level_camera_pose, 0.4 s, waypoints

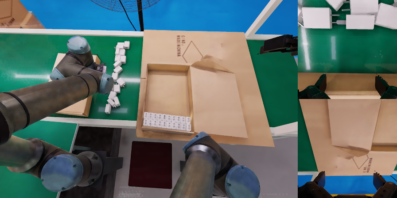R 367 351 287, 0 87 49, -100 -2 5, 88. L -333 735 398, -17 98 1, -6 0 -100, 88. Camera 778, -2 93 37, 100 2 0
R592588322500587549400498505088 L417684349483598501494500400088

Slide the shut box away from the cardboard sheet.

L402683350483598501494500400088
